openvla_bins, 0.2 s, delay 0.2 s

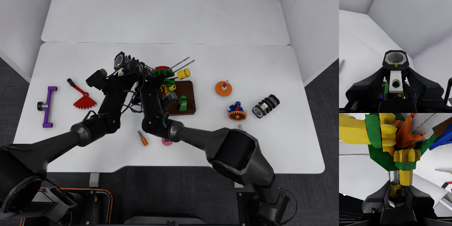R -86 -137 787, -20 -78 59, -68 54 49, 32. L -139 -146 731, 16 -78 60, 73 -32 -61, 54. Camera 849, 2 -39 -92

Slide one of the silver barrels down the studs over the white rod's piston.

128 128 128 128 128 128 75 129 128 128 128 128 129 33
